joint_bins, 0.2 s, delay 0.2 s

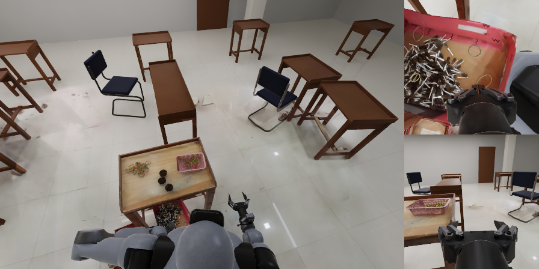R joints -101 70 30 129 17 -13 -2, 409 -196 314, 95 18 -27, 19 -98 0, 90. L joints 50 -26 49 -112 -55 30 -25, 200 201 15, 21 -20 -96, -68 -74 1, 3. Camera -78 11 1427, 66 3 -75, 6 -100 1

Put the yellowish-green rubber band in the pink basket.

128 128 128 128 128 128 128 255 126 133 127 124 129 127 133 0
